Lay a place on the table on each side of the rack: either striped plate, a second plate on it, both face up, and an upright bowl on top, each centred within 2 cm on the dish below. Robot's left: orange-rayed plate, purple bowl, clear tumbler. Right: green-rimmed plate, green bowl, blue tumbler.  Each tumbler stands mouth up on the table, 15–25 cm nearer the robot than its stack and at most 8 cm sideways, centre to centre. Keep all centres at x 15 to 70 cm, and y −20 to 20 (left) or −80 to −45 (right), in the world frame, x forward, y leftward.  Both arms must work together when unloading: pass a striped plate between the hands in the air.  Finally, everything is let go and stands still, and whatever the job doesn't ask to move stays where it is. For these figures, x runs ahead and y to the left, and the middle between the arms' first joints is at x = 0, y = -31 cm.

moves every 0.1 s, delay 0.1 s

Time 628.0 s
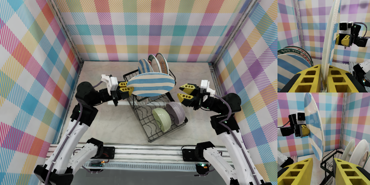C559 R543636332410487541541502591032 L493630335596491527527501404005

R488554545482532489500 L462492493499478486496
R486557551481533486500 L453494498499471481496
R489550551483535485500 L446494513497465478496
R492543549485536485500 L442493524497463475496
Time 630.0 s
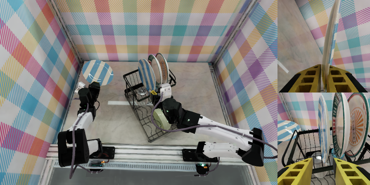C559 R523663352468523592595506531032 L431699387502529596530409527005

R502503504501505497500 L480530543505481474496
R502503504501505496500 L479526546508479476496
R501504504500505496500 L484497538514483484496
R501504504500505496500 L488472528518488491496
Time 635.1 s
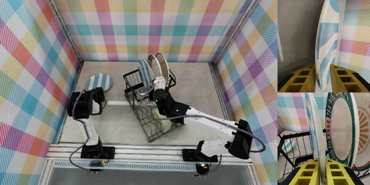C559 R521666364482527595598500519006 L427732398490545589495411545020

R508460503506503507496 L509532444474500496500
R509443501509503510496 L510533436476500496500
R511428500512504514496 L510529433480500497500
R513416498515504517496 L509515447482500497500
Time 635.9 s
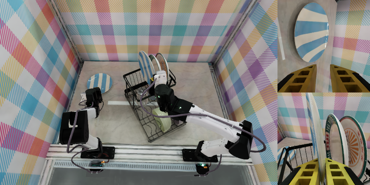C559 R520649364483518597598499518006 L428716387490545589495411545020

R515414487513496536496 L505548473478500497500
R520412485511493545496 L505544475480500497500
R523407483510491553496 L505541476482500497500
R534402482509491559496 L505540477483500497500
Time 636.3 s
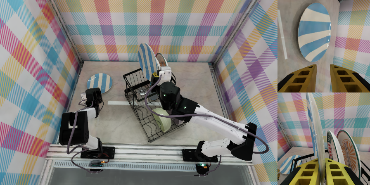C559 R521639362477510597596517521006 L428718386490548587495413548020

R545398481510491562496 L504539477483500497500
R564412485509497560496 L504539477483500497500
R576427487507501556496 L505539477483500497500
R585446491507506550496 L505539477483500497500
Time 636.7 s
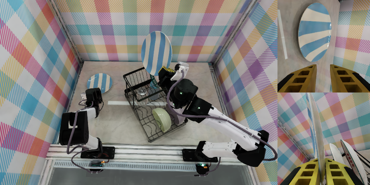C559 R535624361478498597582554520006 L428718386490548587495413548020

R586465494506508544496 L504539477483500497500
R580483499506510539496 L504539477483500497500
R574492503507510537496 L505539477483500497500
R560507511507508534496 L504539477483500497500
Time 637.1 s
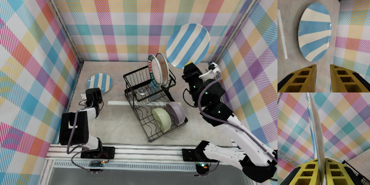C559 R560622362498493600565576507006 L428718386490548587495413548020

R549514518508506533496 L504539477483500497500
R533525526507502530496 L505539477483500497500
R522530531507499528496 L505539477483500497500
R514531532508497526496 L504539477483500497500
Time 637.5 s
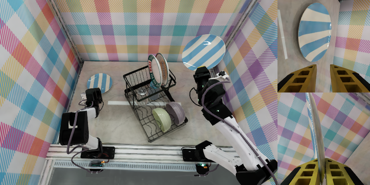C559 R581643372518503598545589489006 L428718386490548587495413548020

R511532531508496525496 L504539477483500497500
R511531527508496523496 L505539477483500497500
R513527525509497521496 L505539477483500497500
R514527525509497520496 L504539477483500497500
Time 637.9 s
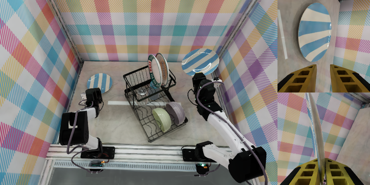C559 R587670381520519596530592475006 L428718386490548587495413548020

R514529525509497519496 L504539477483500497500
R514530524509497518496 L504539477483500497500
R514531525509497518496 L505539477483500497500
R514530525510497518496 L505539477483500497500
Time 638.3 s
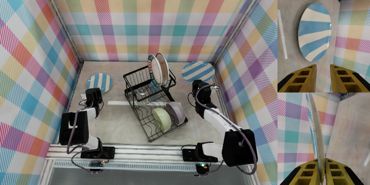C559 R594697386520535592517591462006 L428718386490549587495413549020

R514529526511496518496 L504538478484500497500
R514530524511496519496 L504536479484500498500
R513530522512495519496 L504536479484500498500
R506503520516495514496 L504536479484500498500
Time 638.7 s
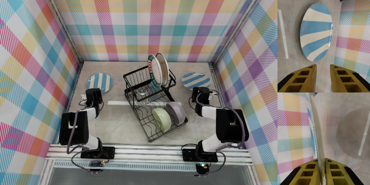C559 R602724389515549586501587450006 L428719386490550586495413550020

R498476518519495509496 L504535479485500498500
R494453519522496505496 L504535480485500498500
R495450519522497504496 L504534480485500498500
R496455516519497503496 L504534480485500498500
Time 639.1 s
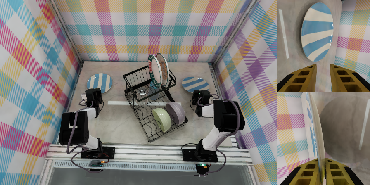C559 R603729389512549586496587451006 L428719386490550586495414550020

R497458515518497502496 L503534480485500498500
R497459514517498502496 L503534480485500498500
R498459514517498502496 L503534480485500498500
R498459514517498502496 L503534480485500498500
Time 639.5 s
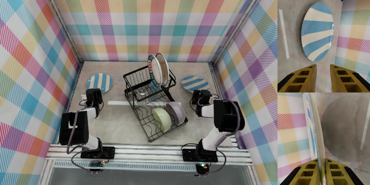C559 R603728389512548587496588452006 L428719386490550586495414550020

R498459514517498502496 L503534480486500498500
R498459514517498502496 L503532481486500498500
R498459514517498502496 L503529483488500498500
R498459514517498502496 L503528483489500498500
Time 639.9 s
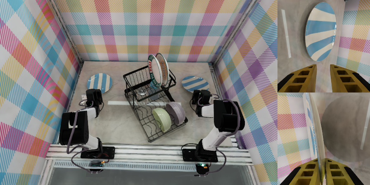C559 R603728389512548587495588452006 L428721385491553584494415553020

R498459514517498502496 L503526484489500498500
R498461513516498501496 L503526484489500498500
R499464512515498500496 L503526484490500498500
R499468510513499500496 L503525485490500498500
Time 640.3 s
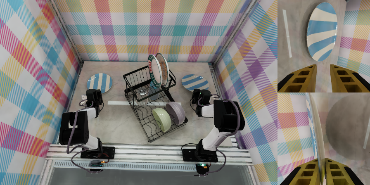C559 R602725391509544589495590456006 L428721384491554584494416553020

R500471508511499500496 L503525485490500498500
R500473508510500500496 L503525485490500498500
R501474507510500499496 L503525485490500498500
R501475507510500499496 L503525485490500498500
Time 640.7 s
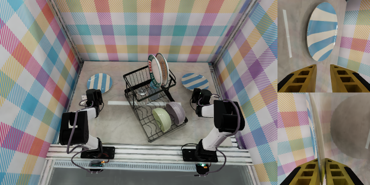C559 R602724391509543590495590458006 L428722384491554583494416554020

R501475507510500499496 L503522486491500498500
R501475507510500499496 L502516489493500499500
R501476507509500499496 L501507495497500499500
R501476507509500499496 L501503497
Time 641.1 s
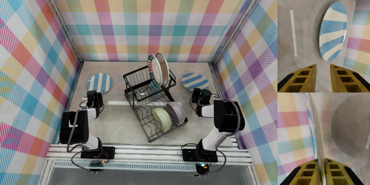C559 R602724391509542590495591458006 L429727381491560579494420560020

R501476507509500499496 L501503498
R501476507509500499496 L501502498
R502476507509500499496 L501502499
R502476507509500499496 L501502499
R501477506509500499496
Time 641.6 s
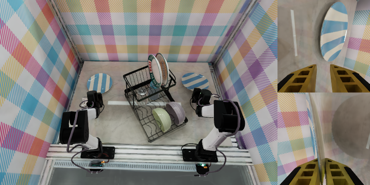C559 R602723392509541591495591459006 L429727381491560579493420560020

R500480506508500499496
R501481505507500499496
R501482505507500499496
R501483505507500499496
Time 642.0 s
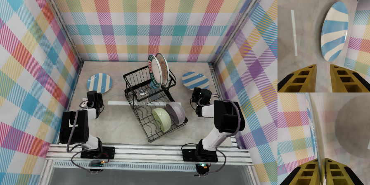C559 R602722392509540591495592460006 L429728380491561579493421560020

R501483505507500499496
R501483505506500499496
R501484504506500499496
R501484504506500499496
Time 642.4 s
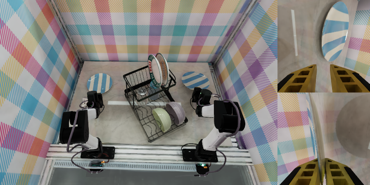C559 R602722392509540591495592461006 L429728380491561579493421561020

R501484504506500499496
R496492511507500499496
R492500517507501498496
R491507522507501498496
R491518524505502498496
R496519519503503498496
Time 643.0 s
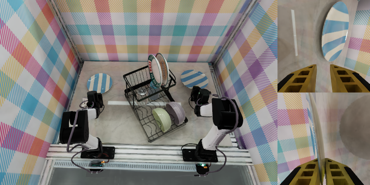C559 R598724396507536593497593464006 L429728380491561579493421561020

R502515514504504498496
R504510510505504498496
R504509509505503499496
R504506508504503499496
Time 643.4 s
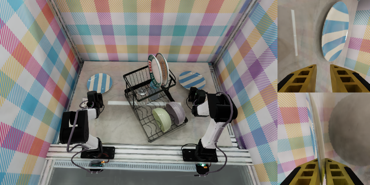C559 R598730398508536593497593464006 L429728380491561579493421561020

R503503507503503499496
R503512502498503499514
R503523497493503499514
R502531491483502500513
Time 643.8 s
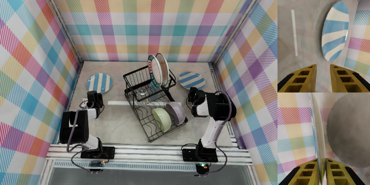C559 R598729398509534594497594466013 L429728380491561579493421561020

R502542483473502500500
R501545469468502500500
R500542455468502500500
R500537448470502500500
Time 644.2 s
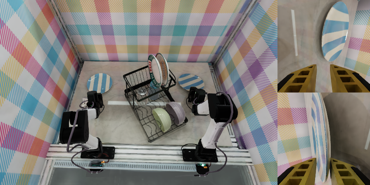C559 R598731396509545589496589455020 L429728380491561579493421561020

R500539442471501500500
R500538436474501500500
R500536432477502499500
R498537434475495495500
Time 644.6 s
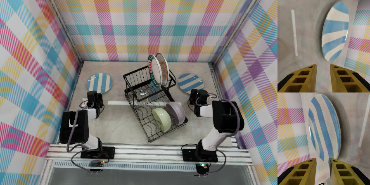C559 R598728385509550586496586450021 L429728380491561579493421561020

R496535442473489492500
R493511454478484480500
R490492459481481470500
R485475460486482464514
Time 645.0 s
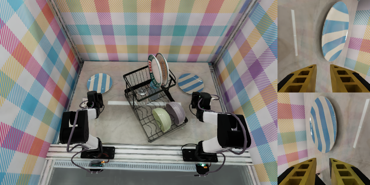C559 R596720379507551586509585449021 L429728380491561579493421561020

R481468463489483460514
R478471460490486457507
R478478457489488455500
R473488455488489453500
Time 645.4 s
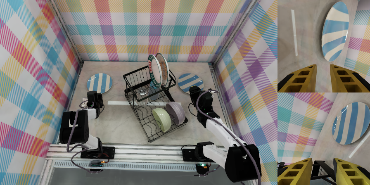C559 R582691371503535594550581469034 L429728380491561579493421561020

R471492456488490452500
R467497459490490450500
R465498462492491449500
R462499465495493448500
